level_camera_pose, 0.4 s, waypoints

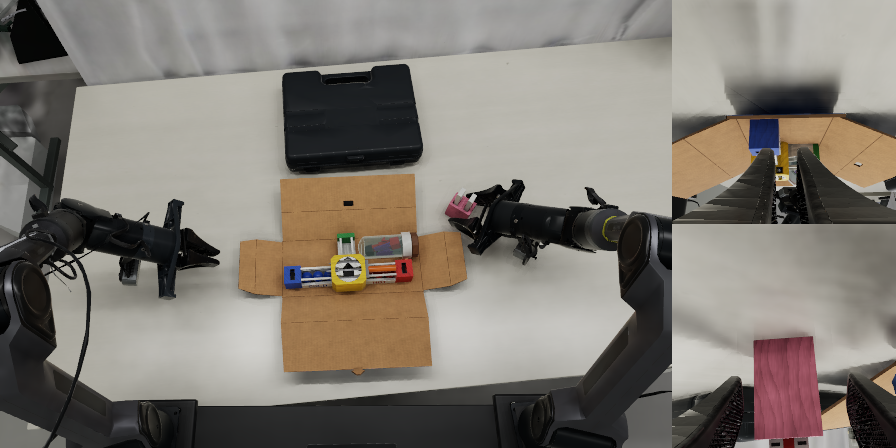R 227 836 381, -63 64 44, -60 -4 -80, 56. L -228 782 275, 70 71 3, -5 1 100, 11. Camera 868, -2 92 39, 100 2 0
R557709345437564544440496420056 L443696319570571503495501600011

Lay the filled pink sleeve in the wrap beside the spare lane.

R557709346439565545441499420056 L443695319570571503496500600010
